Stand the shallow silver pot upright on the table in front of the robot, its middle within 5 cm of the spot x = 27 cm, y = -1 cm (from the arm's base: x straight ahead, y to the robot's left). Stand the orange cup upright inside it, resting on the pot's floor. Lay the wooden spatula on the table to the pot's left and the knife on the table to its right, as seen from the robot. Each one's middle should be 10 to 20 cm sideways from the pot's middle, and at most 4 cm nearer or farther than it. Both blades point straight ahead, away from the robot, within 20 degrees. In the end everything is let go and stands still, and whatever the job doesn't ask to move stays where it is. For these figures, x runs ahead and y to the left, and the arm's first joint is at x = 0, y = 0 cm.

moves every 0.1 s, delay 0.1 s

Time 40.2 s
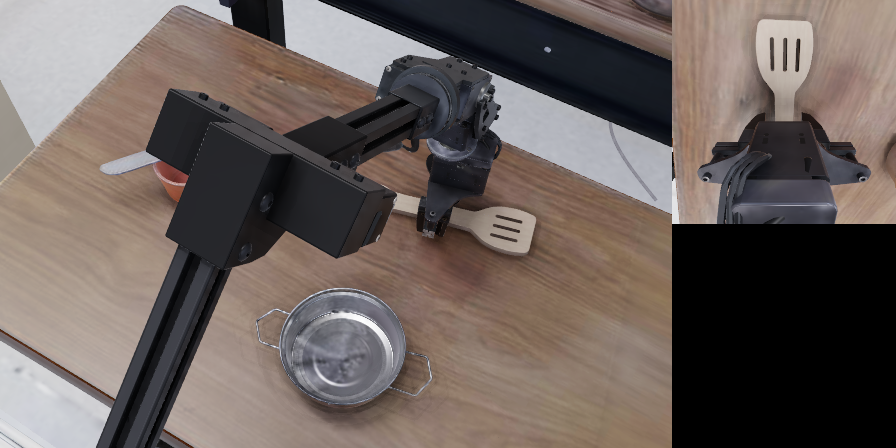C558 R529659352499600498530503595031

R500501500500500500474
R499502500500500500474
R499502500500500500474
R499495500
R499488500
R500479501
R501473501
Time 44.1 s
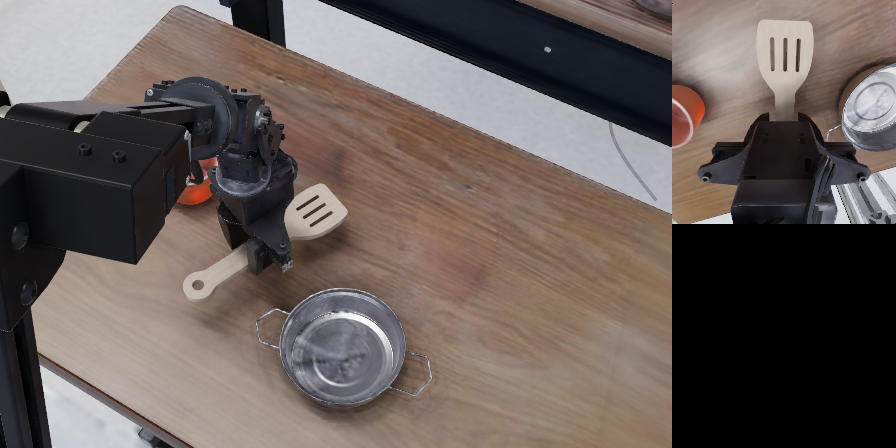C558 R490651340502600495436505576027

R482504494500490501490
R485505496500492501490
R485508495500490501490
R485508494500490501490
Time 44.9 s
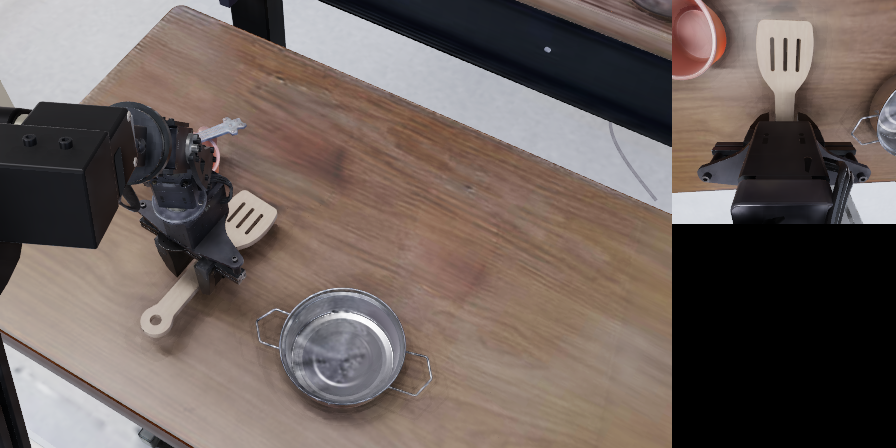C558 R479654339502600499417503555027

R496509498500499501490
R496510498
R497510498
R499509498
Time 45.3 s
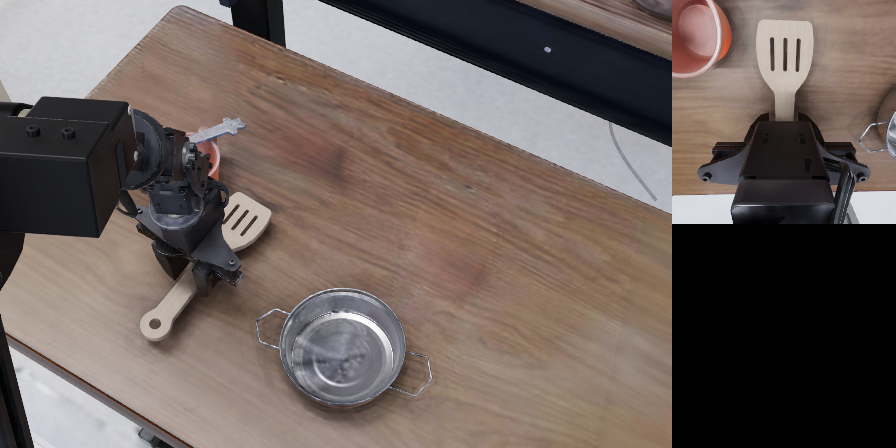C558 R479657339502600499416502554027

R499506498499501501516
R498503498499500501516
R499502498499500500513
R499502499
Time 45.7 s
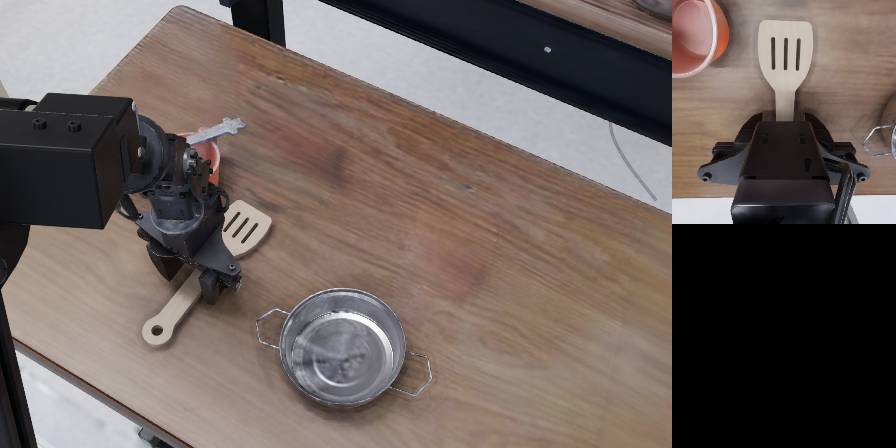C558 R479658339502600499416502554040

R499502499
R499502499
hold
hold
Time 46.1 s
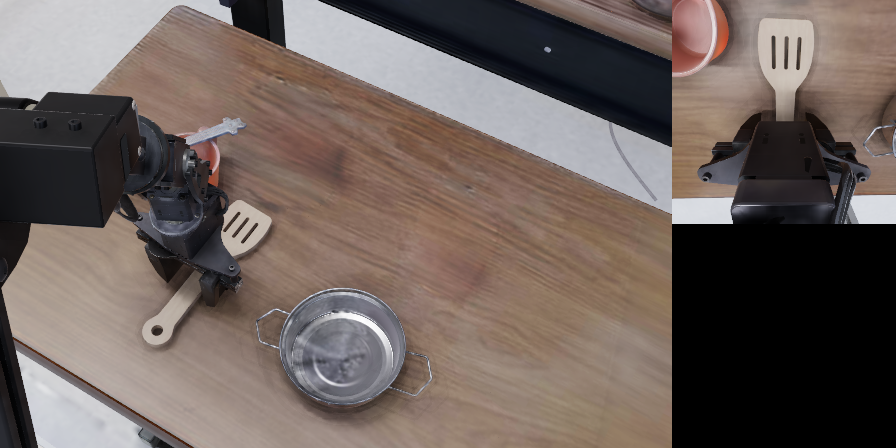C558 R478658338502600498415503553042

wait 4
R500490500
R501478502
R496471508501504500500
R492469515502507500500
R486471524503512500500
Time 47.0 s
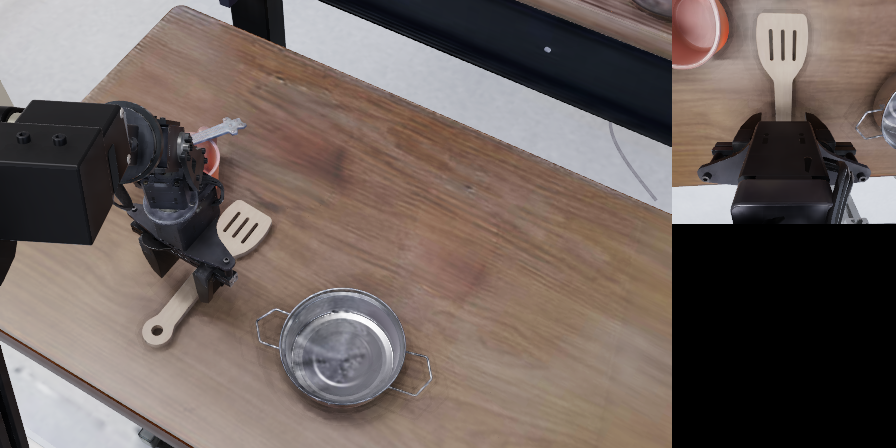C558 R478653338502600495417504556042

R481474528502517499500
R479478529502517499500
R480483527501515499500
R486489519500509499500
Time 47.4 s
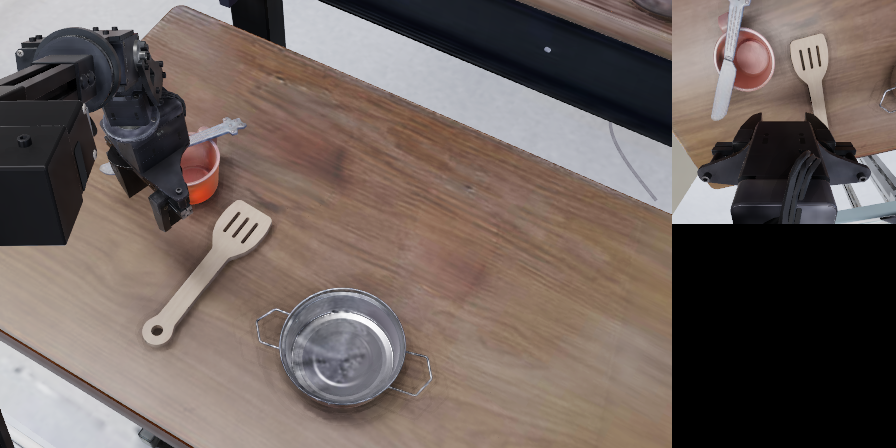C558 R471642348501600498435502576042

R488494516500508499500
R489496515500510499500
R490496515501508499500
R492496512500506499500
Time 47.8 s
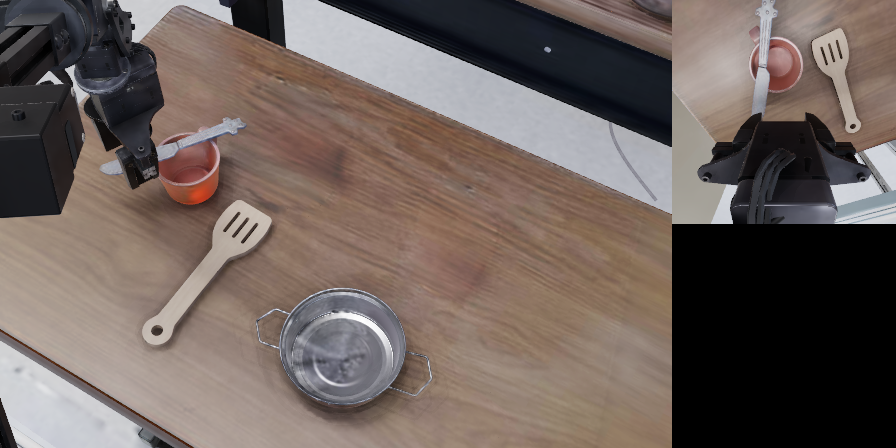C558 R465639355501600499449501586042

R495497508500504499500
R496501506500503499500
R498503505500503499500
R498505506500503499500
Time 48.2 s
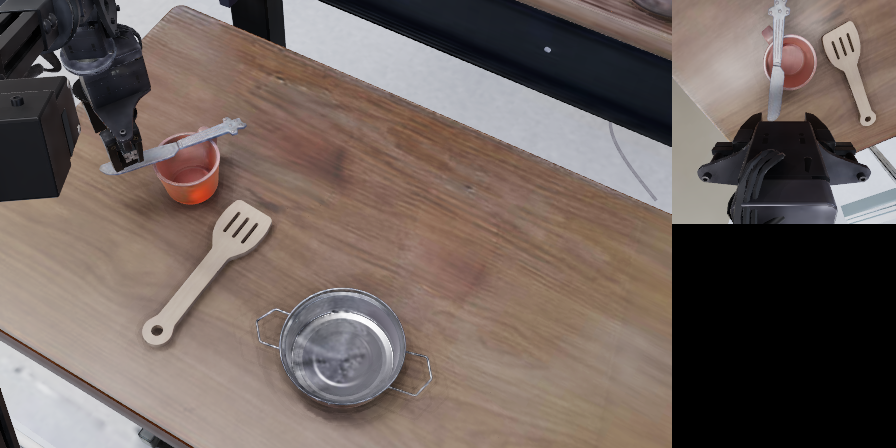C558 R463639358501600499454501589042

R498504505
R498504505500503499500
R498504504500503499500
R500502502
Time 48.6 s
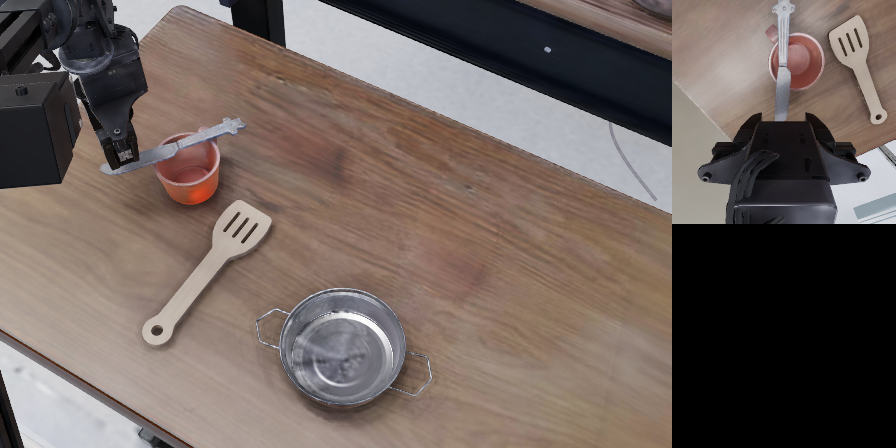C558 R462640359501600498457502590042

hold
R501499502
R502499502
R501498501
